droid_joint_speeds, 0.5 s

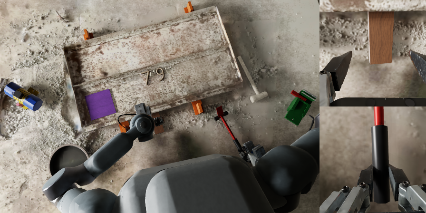R joints -23 28 -120 98 78 36 33, 42 -366 26, 32 10 -94, 28 -96 0, 22. L joints 51 -56 31 -107 -107 24 -71, 262 48 102, 10 -14 -98, 7 -99 15, 79. Camera 140 43 1331, 16 -3 -99, -21 -98 0

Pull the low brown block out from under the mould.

[-0.18, -0.03, 0.23, -0.07, -0.04, -0.08, -0.04, 1.00, -0.08, 0.01, 0.10, 0.00, -0.04, -0.07, 0.01, 0.22]
